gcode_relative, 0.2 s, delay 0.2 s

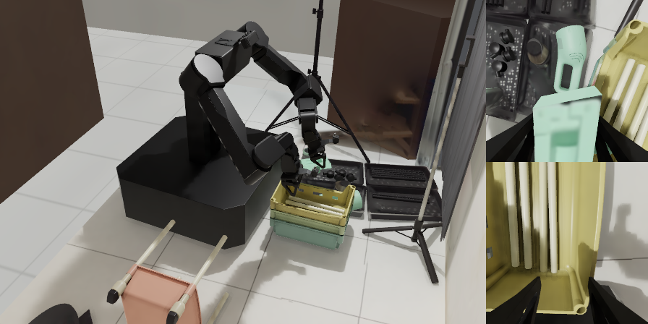R 449 -86 248, 18 3 -98, 8 -100 -1, 50. L 492 147 250, 39 16 -91, 36 -93 -1, 57. Base. Camera 884 -1527 1403, -34 75 -56, 91 42 0

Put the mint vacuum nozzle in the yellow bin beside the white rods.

T1 G91 G1 X6.7 Y-9.8 Z8.0 A1.2 B-2.4 C1.5 S51.8
T2 G91 G1 X-6.5 Y-17.7 Z-6.9 A0.1 B2.1 C-2.2 S15.7
M100 (base) 0.0 0.1 0.1
